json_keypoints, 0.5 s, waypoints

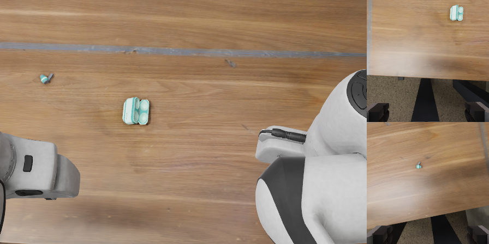R 361 -208 286, 0 -3 -100, -24 -97 3, 78. L 321 246 304, -2 -2 -100, 1 -100 2, 78. Camera 154 1 1008, 37 0 -93, 0 -100 0
{"right": {"points": [361.0, -204.4, 406.0, 372.6, -160.2, 284.8, 349.3, -254.9, 287.3]}, "left": {"points": [323.5, 248.8, 423.6, 321.2, 197.2, 304.7, 320.2, 295.2, 302.6]}}

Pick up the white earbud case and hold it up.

{"right": {"points": [470.9, -46.8, 319.3, 506.5, -15.2, 198.9, 432.5, -78.9, 199.8]}}
